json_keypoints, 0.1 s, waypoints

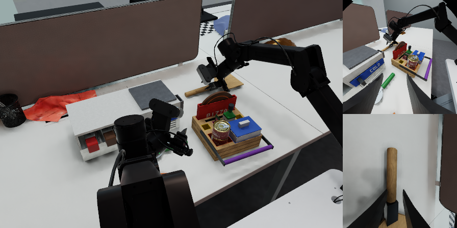R 614 -189 36, 45 42 -79, 86 3 51, 33. L 310 118 169, 49 -83 -26, -86 -51 -1, 49. Camera -113 349 631, 68 -35 -65, -45 -89 0
{"right": {"points": [560.0, -239.1, 130.6, 591.4, -189.8, 22.6, 636.8, -188.2, 49.4]}, "left": {"points": [251.4, 218.0, 200.3, 280.4, 100.7, 168.9, 340.1, 135.7, 169.6]}}

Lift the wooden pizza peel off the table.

{"right": {"points": [563.6, -234.1, 116.3, 594.1, -186.2, 7.3, 640.6, -184.9, 34.0]}, "left": {"points": [251.7, 218.3, 201.1, 279.7, 100.7, 169.2, 340.2, 136.0, 169.1]}}
